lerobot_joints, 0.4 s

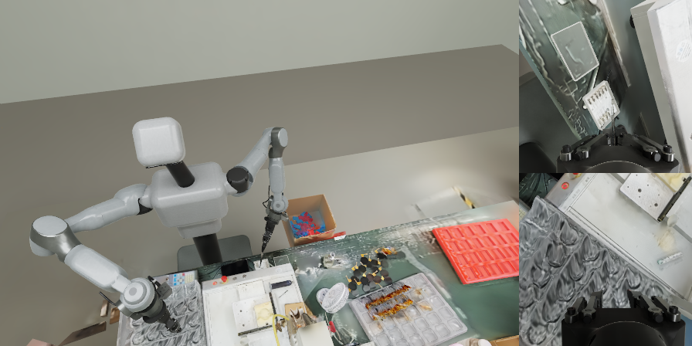R joints 67 49 -94 101 31 -12 -69, 482 -114 362, 13 15 -98, 77 61 20, 38. L joints 151 -49 -61 -122 -117 23 2, 133 300 87, 54 -41 -74, 66 -33 67, 4. Camera 775 141 1547, -63 14 -77, 22 98 0
{"right_j1.pos": 67.1, "right_j2.pos": 48.6, "right_j3.pos": -93.5, "right_j4.pos": 100.8, "right_j5.pos": 31.0, "right_j6.pos": -11.8, "right_j7.pos": -69.2, "right_grip.pos": 43, "left_j1.pos": 150.5, "left_j2.pos": -48.6, "left_j3.pos": -60.6, "left_j4.pos": -122.3, "left_j5.pos": -117.1, "left_j6.pos": 23.1, "left_j7.pos": 1.8, "left_grip.pos": 4}

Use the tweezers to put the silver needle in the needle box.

{"right_j1.pos": 67.1, "right_j2.pos": 48.6, "right_j3.pos": -93.5, "right_j4.pos": 100.8, "right_j5.pos": 31.0, "right_j6.pos": -11.8, "right_j7.pos": -69.2, "right_grip.pos": 45, "left_j1.pos": 150.5, "left_j2.pos": -47.2, "left_j3.pos": -59.4, "left_j4.pos": -121.4, "left_j5.pos": -117.2, "left_j6.pos": 21.9, "left_j7.pos": 2.5, "left_grip.pos": 0}
